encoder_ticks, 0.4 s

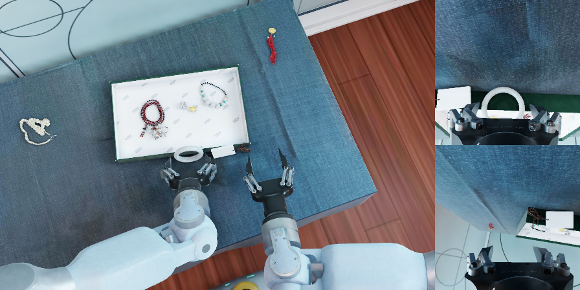R joints -50 54 -42 107 -142 -2 -77, 418 -155 100, 91 -21 -37, 17 97 -16, 69. L joints 3 -61 79 -96 89 9 56, 490 13 34, 71 -17 -69, 22 97 -1, 85. Camera 182 46 1187, 26 -9 -96, -34 -94 0
1474,2663,1569,3261,427,2020,1173,69,2077,1351,2947,957,3058,2151,2686,85

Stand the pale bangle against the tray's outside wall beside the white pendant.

1474,2663,1569,3261,427,2020,1173,69,2078,1361,2950,933,3067,2156,2702,86
